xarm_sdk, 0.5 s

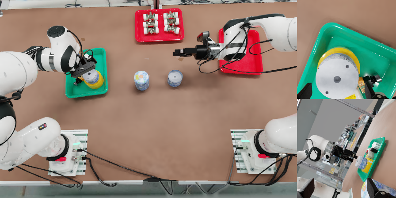R 449 -80 241, 1 100 0, 42 0 -91, 89. L 409 406 135, -1 0 -100, -52 86 1, 89. Camera -62 34 1051, 31 2 -95, -2 -100 -3
right.set_servo_cartesian([449.5, -79.8, 240.7, -89.7, -24.9, -0.9])
right.set_gripper_position(850)
left.set_servo_cartesian([408.7, 406.2, 135.3, 179.5, -0.5, -149.0])
left.set_gripper_position(850)

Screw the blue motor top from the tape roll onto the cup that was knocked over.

right.set_servo_cartesian([450.0, -80.4, 240.1, -89.8, -24.9, -0.9])
left.set_servo_cartesian([410.3, 401.5, 105.4, 180.0, 0.1, -148.3])
